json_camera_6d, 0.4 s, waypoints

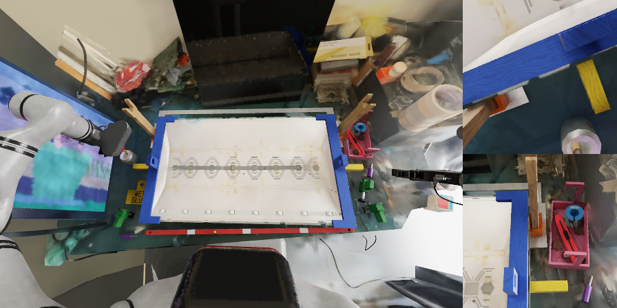R 461 49 494, 7 1 100, 100 0 -7, 53. L -413 -24 693, -12 18 98, -41 88 -22, 32. Camera 750, -6 -35 -94
{"right": {"position": [0.461, 0.049, 0.494], "rotation": [-0.003, -1.000, 0.006, 0.998, -0.003, -0.066], "gripper": 0.053}, "left": {"position": [-0.413, -0.024, 0.693], "rotation": [0.902, 0.430, 0.035, -0.413, 0.885, -0.216], "gripper": 0.032}}

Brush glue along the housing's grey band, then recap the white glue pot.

{"right": {"position": [0.462, 0.050, 0.494], "rotation": [-0.002, -1.000, 0.009, 0.998, -0.002, -0.065], "gripper": 0.053}, "left": {"position": [-0.369, -0.036, 0.666], "rotation": [0.993, -0.048, 0.105, 0.065, 0.985, -0.161], "gripper": 0.000}}
